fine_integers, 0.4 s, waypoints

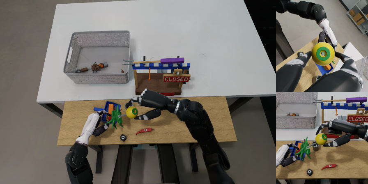R 379 26 237, -26 82 -51, 67 53 52, 44, tips 2 84 169, 2 145 186, -10 96 122, -27 101 119, -48 106 117. L 412 134 94, 32 -81 -49, 93 17 33, 15, tips -4 107 162, -3 144 171, 7 109 114, 24 112 115, 42 111 114. Camera 146 -12 862, 45 2 -89, -4 -100 -4
37945,2627,23732,-7130,-22128,-10786,4428,235,8423,16855,196,14539,18632,-1045,9589,12162,-2727,10122,11938,-4785,10568,11725,41229,13372,9427,15062,14967,-4812,1521,-405,10712,16233,-291,14417,17106,660,10941,11406,2427,11224,11519,4225,11081,11379

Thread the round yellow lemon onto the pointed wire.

37769,2998,23458,-7088,-22074,-10818,0,235,8422,16856,199,14587,18633,-1044,9590,12157,-2724,10124,11930,-4785,10568,11725,41303,13212,9598,15124,14868,-4810,0,-417,10627,16265,-289,14330,17079,660,10941,11406,2427,11224,11519,4225,11081,11378
